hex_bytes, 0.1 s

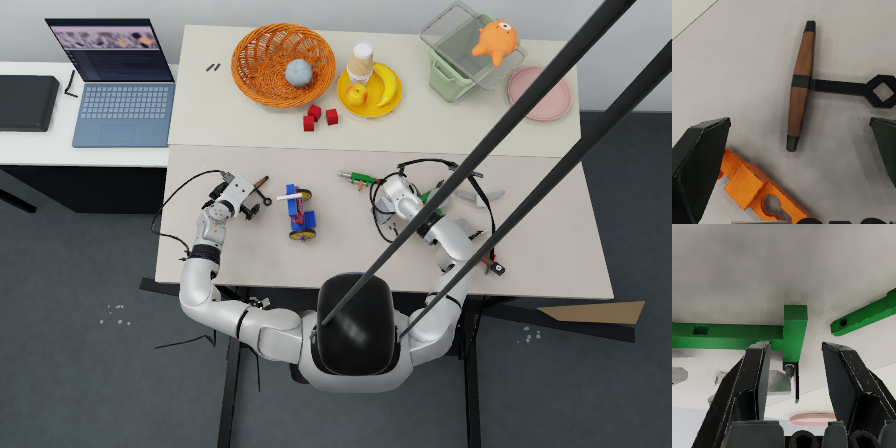R 209 1001 393, 43 87 25, -50 0 87, 31. L -230 1011 409, 25 72 65, 77 26 -58, 81. Camera 1046, 1 95 31, 100 -1 0

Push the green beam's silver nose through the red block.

8008008008008008009CE7FC7F9822803808804838
